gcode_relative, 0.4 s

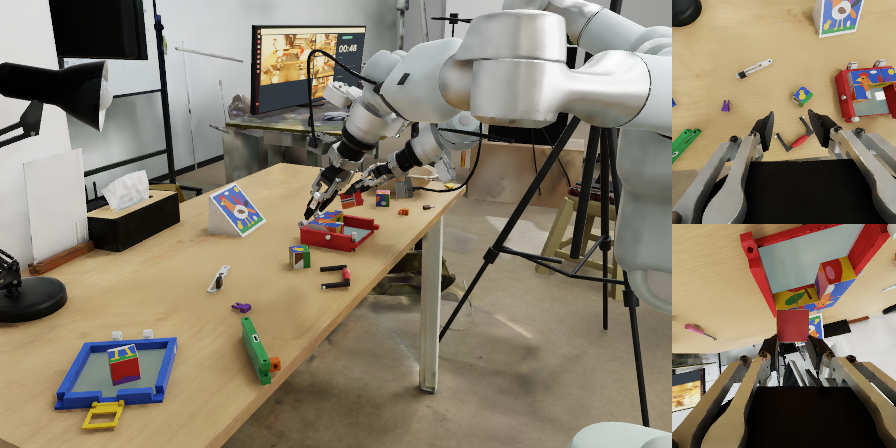R 629 -71 105, 82 5 -57, 9 97 22, 38. L 590 199 142, 52 -6 -85, -4 -100 4, 46. Camera 121 1120 484, 40 -86 -33, -91 -42 0

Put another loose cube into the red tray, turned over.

T1 G91 G1 X5.3 Y23.3 Z-2.1 A-7.2 B-11.0 C2.4 S26.6
T2 G91 G1 X0.0 Y0.0 Z0.0 A0.0 B0.0 C0.0 S47.0
